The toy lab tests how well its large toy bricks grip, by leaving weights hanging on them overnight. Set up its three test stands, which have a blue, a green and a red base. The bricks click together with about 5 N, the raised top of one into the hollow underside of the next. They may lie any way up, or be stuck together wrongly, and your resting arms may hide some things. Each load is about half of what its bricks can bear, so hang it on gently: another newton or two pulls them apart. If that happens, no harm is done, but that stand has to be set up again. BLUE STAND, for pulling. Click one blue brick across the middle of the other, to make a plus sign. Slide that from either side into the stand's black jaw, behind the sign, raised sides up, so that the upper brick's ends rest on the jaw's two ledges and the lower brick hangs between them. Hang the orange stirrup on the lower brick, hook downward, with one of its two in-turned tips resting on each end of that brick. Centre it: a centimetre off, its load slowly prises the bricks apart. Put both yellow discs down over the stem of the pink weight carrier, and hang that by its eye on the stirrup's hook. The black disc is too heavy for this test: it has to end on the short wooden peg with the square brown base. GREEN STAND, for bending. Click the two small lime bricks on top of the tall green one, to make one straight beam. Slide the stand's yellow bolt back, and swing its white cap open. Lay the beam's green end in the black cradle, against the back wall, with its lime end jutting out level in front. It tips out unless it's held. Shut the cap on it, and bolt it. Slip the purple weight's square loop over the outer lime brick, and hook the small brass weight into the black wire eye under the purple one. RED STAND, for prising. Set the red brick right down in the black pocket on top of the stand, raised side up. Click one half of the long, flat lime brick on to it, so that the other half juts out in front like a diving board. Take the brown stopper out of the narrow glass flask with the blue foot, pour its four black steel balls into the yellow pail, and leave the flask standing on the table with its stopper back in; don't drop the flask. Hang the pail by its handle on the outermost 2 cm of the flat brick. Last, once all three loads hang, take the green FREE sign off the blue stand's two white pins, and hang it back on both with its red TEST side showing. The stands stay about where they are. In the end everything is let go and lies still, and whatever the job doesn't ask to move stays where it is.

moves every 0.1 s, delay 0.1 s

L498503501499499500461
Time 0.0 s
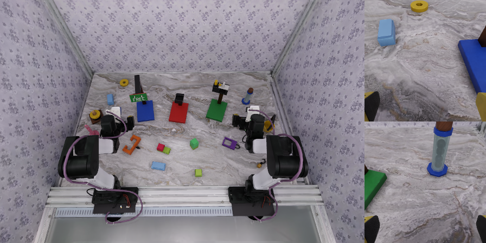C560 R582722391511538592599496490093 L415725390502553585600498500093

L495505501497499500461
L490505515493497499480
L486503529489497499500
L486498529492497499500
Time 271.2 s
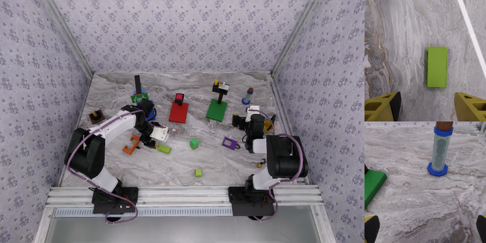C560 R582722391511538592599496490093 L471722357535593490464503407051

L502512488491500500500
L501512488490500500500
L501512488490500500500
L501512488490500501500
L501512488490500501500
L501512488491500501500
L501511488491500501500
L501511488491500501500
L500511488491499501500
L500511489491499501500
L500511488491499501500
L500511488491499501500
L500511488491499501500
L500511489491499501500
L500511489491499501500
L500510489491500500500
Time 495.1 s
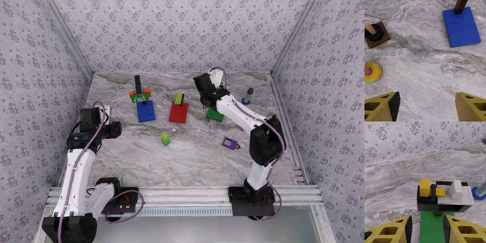C560 R539688411532548581594495466029 L419691357504580560600496499054

R497486510507501502500
R499490507505501501500
R500494504503501500500
R501497503
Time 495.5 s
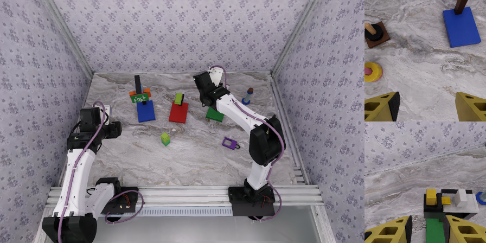C560 R537686413531546584594499466029 L419691357504580560600496499054

R502497502
R502497502
R502497502
R502497501
R501497501
R501497501
R502497501
R501497501
R501497501
R501497501
R502497501
R501497501
R501497501
R502497501
R502498501
R502498501
R502498501
R502498501
R502498501
R502498501
R502499501
R502498501
R502498501
R502498500
R502498500
R502499500
R502499500
R502499500
R502498500
R502499500
R503500503
R504501505
R505503507501502500500
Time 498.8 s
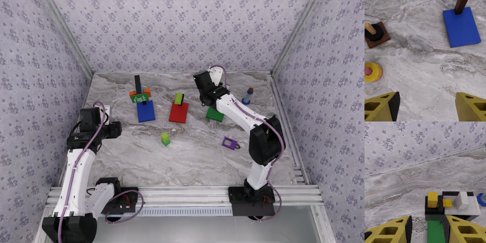C560 R538686414531545584594499466029 L419691357504580560600496499054

R505503508
R504502507
R504501507
R503501508502501500500
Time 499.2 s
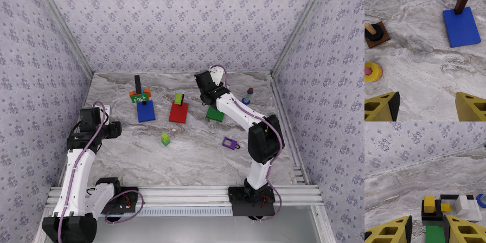C560 R539687416532545583593499464029 L419691357504580560600496499054

R503502509
R502502507
R501500505
R500498503
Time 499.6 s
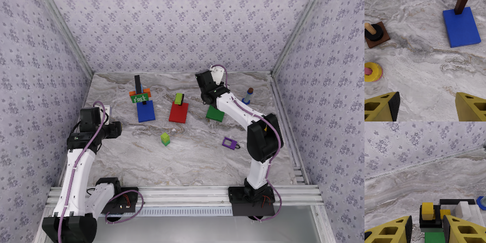C560 R540688418533544583593499463029 L419691357504580560600496499054

R499498502
hold
hold
R500501503
R501503505
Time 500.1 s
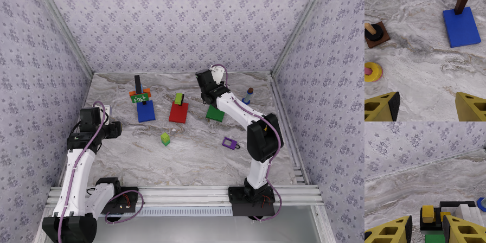C560 R540688419533543584593499464029 L419691357504580560600496499054

R502504506
R502505507
R501504507
R500504507
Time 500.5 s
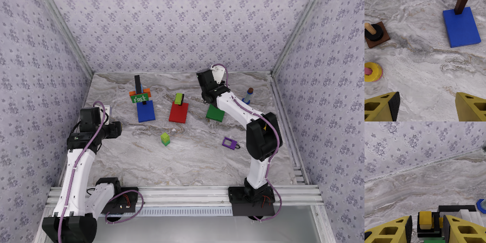C560 R542689421535543583593499462029 L419691357504580560600496499054

R498502505
R497502503
R496501501
R497501501
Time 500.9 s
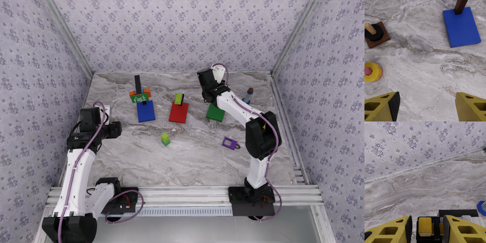C560 R542689422535543584593499462029 L419691357504580560600496499054

R497501501
R497501500
R497502500
R497502500
R497502500
R497502500
R497502500
R497502500
R498502500
R498501500
hold
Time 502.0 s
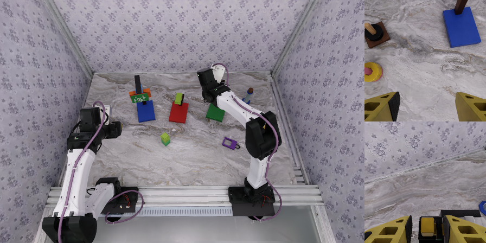C560 R542690422533543584593499463028 L419691357504580560600496499054

hold
hold
R495504496498499499484
R490507492496497498484
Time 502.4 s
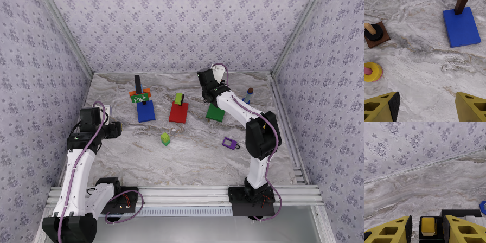C560 R542690422533543584593499464021 L419691357504580560600496499054

R488507493496498498492
R488507494496498498500
R489504494497500497500
R493502494498503495500
